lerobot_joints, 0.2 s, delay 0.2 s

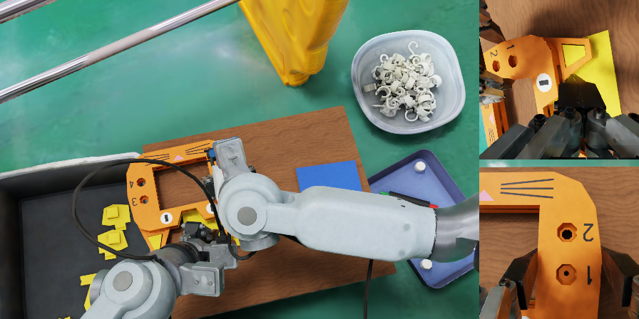R joints -28 70 -43 95 95 -21 73, 460 15 189, 48 5 -87, 7 -100 -1, 55. L joints 65 -48 10 -119 42 27 48, 347 54 218, 41 -40 -82, -86 14 -50, 0. Camera 114 61 1193, 35 -8 -94, -21 -98 0
{"right_j1.pos": -27.6, "right_j2.pos": 69.8, "right_j3.pos": -43.5, "right_j4.pos": 95.2, "right_j5.pos": 95.1, "right_j6.pos": -21.1, "right_j7.pos": 73.2, "right_grip.pos": 54, "left_j1.pos": 65.0, "left_j2.pos": -48.3, "left_j3.pos": 9.6, "left_j4.pos": -119.4, "left_j5.pos": 42.1, "left_j6.pos": 27.4, "left_j7.pos": 48.2, "left_grip.pos": 0}

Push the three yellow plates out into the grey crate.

{"right_j1.pos": -26.3, "right_j2.pos": 71.2, "right_j3.pos": -44.4, "right_j4.pos": 93.5, "right_j5.pos": 95.9, "right_j6.pos": -20.6, "right_j7.pos": 73.0, "right_grip.pos": 40, "left_j1.pos": 65.7, "left_j2.pos": -48.9, "left_j3.pos": 8.5, "left_j4.pos": -119.4, "left_j5.pos": 42.8, "left_j6.pos": 26.6, "left_j7.pos": 48.9, "left_grip.pos": 0}
